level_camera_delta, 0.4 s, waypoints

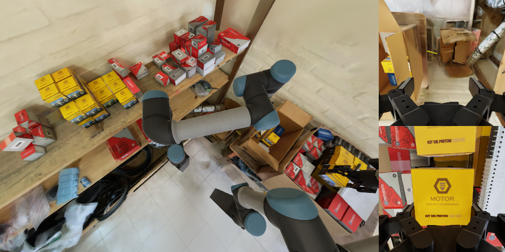R 787 681 -9, -11 99 1, 64 8 -77, 76. L 376 577 384, 18 97 16, -68 0 73, 85. Camera 1049, 1 92 39, 100 -1 0

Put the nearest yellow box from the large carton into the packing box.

R475474528500499498499 L500500500500500500501
